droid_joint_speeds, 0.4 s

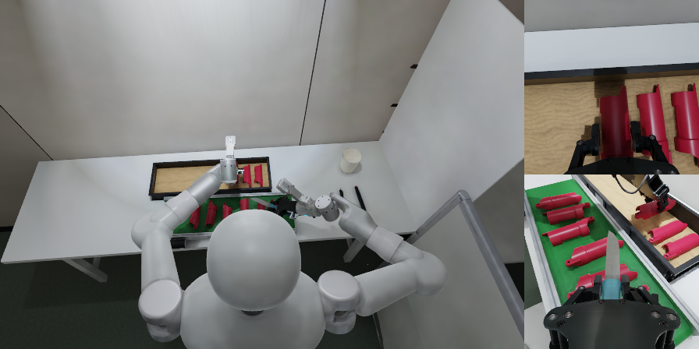R joints 58 68 -75 -115 64 26 17, 422 -94 118, 39 71 -59, 88 -48 0, 23. L joints -72 17 76 -66 -121 33 62, 629 66 72, 55 -2 -84, 2 -100 4, 38. Camera -149 -12 1237, 54 -4 -84, -5 -100 1

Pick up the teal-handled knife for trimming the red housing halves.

[0.00, 0.00, 0.00, 0.00, 0.00, 0.00, 0.00, 1.00, 0.01, -0.01, 0.09, 0.04, 0.02, -0.05, -0.08, 1.00]
